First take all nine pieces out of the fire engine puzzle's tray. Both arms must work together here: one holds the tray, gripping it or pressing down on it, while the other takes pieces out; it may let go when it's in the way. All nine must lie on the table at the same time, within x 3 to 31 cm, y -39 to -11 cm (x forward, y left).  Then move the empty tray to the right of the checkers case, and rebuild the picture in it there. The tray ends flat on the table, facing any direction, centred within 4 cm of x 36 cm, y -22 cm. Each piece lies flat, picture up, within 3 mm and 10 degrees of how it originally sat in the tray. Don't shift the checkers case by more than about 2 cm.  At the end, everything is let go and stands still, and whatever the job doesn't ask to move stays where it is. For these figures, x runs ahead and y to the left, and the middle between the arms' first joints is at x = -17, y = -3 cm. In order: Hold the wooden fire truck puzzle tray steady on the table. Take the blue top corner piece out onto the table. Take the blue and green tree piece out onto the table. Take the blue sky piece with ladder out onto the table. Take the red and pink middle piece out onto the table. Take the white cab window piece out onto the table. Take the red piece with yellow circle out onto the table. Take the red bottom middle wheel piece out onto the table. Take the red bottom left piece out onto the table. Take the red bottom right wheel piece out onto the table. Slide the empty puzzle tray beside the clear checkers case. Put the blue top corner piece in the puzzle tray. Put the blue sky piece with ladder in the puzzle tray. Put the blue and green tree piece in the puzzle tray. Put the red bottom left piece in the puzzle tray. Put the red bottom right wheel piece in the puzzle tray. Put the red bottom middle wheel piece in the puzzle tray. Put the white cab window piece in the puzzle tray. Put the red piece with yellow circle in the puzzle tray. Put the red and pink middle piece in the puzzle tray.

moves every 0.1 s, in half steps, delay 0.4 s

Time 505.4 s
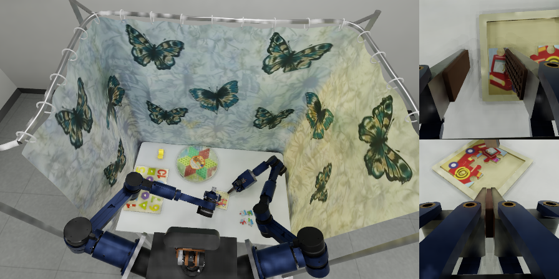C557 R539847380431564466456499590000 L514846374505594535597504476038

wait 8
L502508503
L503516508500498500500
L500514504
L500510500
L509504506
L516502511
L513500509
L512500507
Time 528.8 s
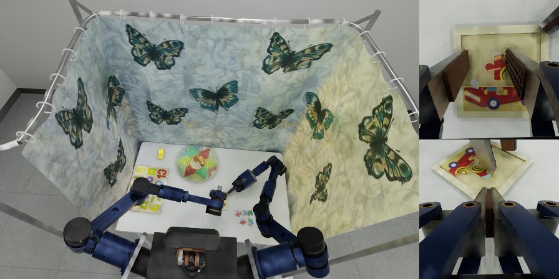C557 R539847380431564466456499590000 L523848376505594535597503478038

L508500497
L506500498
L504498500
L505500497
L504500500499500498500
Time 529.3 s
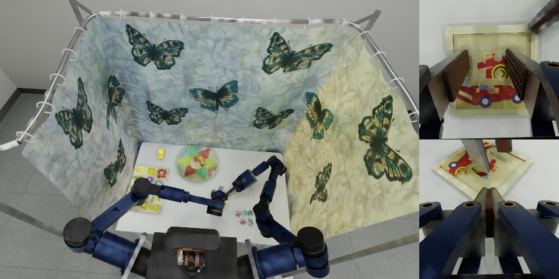C557 R539847380431564466456499590000 L525847376506594534597502478038

L504500500
L504500500
L506498498
L505498497
hold
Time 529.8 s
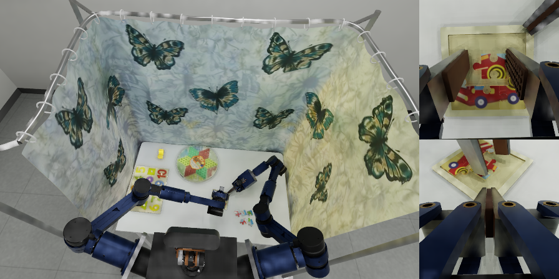C557 R539847380431564466456499590000 L526847375507594534597501478038

L502502499
L502504499
L500504500
hold
hold
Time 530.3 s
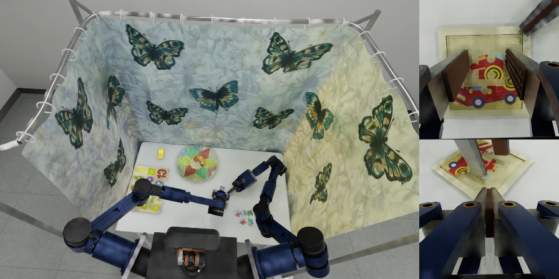C557 R539847380431564466456499590000 L527847375507594534598501478038

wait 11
L502500499499502498500
L503502498
L502502499
L504502495500502500500
L504502495
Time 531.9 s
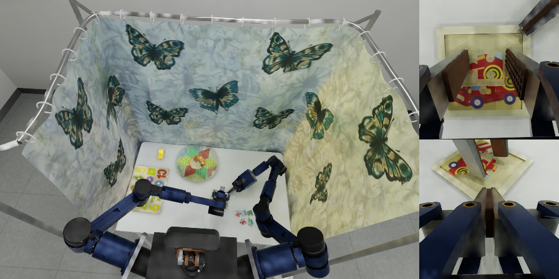C557 R539847380431564466456499590000 L527847375507594534597500477038

L502502499
L500504500
L500504500500500500495
L500502500500500500495
L500500500500500500495
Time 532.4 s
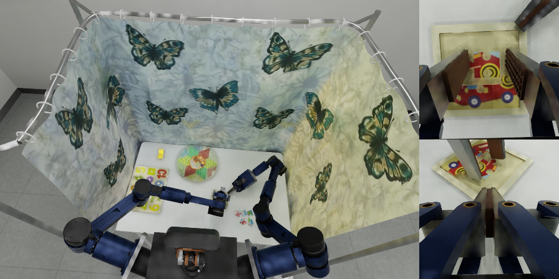C557 R539847380431564466456499590000 L528848374508594533597500476038

L500500500500500500495
L500500500500500500495
L500500500500500500495
L500500500500500500495
L500500500500500500495
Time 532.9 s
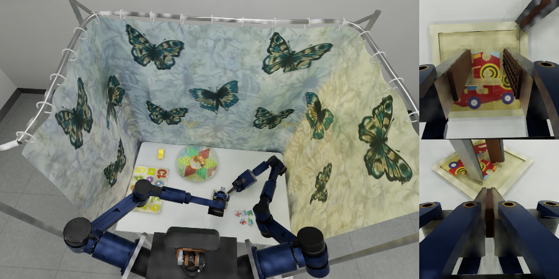C557 R539847380431564466456499590000 L528848374508594533597500476032

hold
hold
hold
hold
L500502500
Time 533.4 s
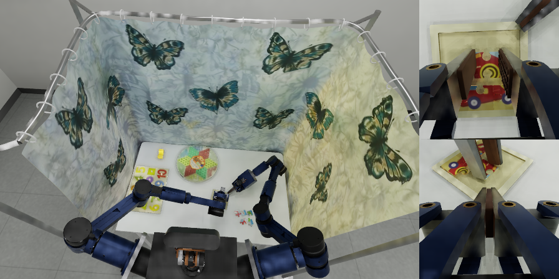C557 R539847380431564466456499590000 L528848374508594533597500476024

L500504500
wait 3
L500500500500500500495
L500500500500500500495
L500500500500500500495
L500500500500500500495
L500500500500500500495
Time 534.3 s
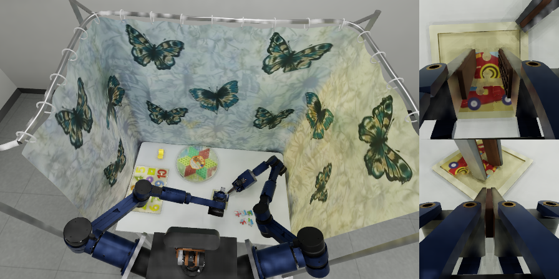C557 R539847380431564466456499590000 L528849375508594534597500476023

L500500500500500500495
L500500500500500500508
hold
hold
hold
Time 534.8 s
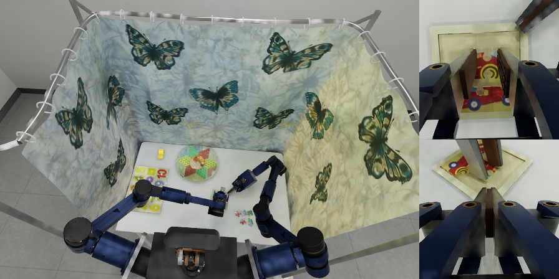C557 R539847380431564466456499590000 L528849375508594534597500476021

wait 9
L500496500
L500490500
L500482500
L500474500
L501470502
L501480502
L499492503
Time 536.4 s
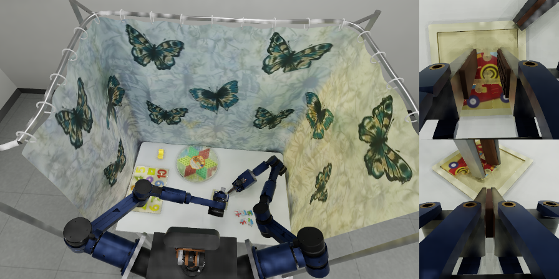C557 R539847380431564466456499590000 L528848374509594533597500476021

hold
hold
hold
hold
L502502496500504500500
